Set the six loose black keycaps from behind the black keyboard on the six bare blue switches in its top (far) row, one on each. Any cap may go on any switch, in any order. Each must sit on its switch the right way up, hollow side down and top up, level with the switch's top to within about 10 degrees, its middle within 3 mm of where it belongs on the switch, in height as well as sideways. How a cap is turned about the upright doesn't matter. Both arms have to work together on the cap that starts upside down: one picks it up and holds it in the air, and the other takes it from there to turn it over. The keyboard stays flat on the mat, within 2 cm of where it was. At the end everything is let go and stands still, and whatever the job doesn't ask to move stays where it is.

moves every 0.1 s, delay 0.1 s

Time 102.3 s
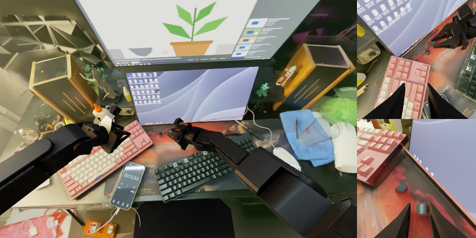C560 R485665326421546542547501588027e568603259 L450628309541577549577500436031e379573230

R500498502
R499497502
R499497501499500499500
R500497502498500496500
R500496502495501492500
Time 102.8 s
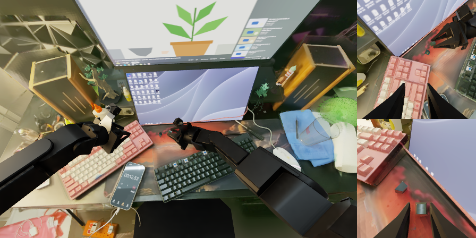C560 R485665326423548541547501588027e568603259 L450628309541577549577500436031e379573230

R500496502493501489500
R499493503493501488500
R500492504493501488500
R499490504494501489500
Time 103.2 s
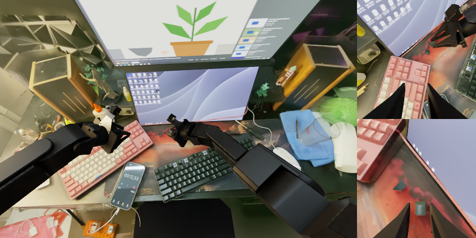C560 R485666327435567535547500588028e567603260 L450628309541577549577500436031e379573230

R498490504494501489500
R496490504493501489500
R496491504493500489500
R495493504496500494500
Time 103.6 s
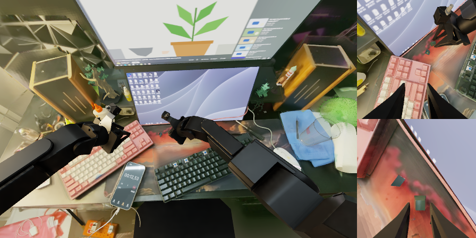C560 R487666326452584526548500588028e564602262 L450628309541577549577500436031e379573230

R493495505498501498500
R493496504
R493498504
R494498503
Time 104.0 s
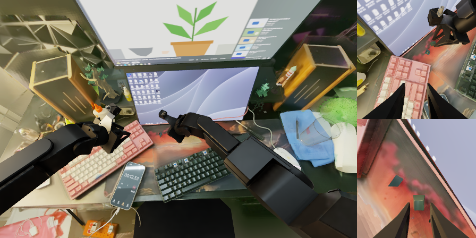C560 R487666326458588523548500588028e562602264 L450628309541577549577500436031e379573230

R495498502
R496498502
R496497502
R496498502
R496498502
R496498502
R496497502
R493497503
R491496503501499503500
R489495504501499503500
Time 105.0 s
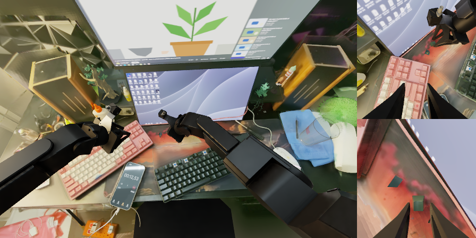C560 R487666326458588523548500588028e561602264 L450628309541577549577500436031e379573230

R500500500500500500500 B500500500
R500500500500500500500
R498498501
R497497502
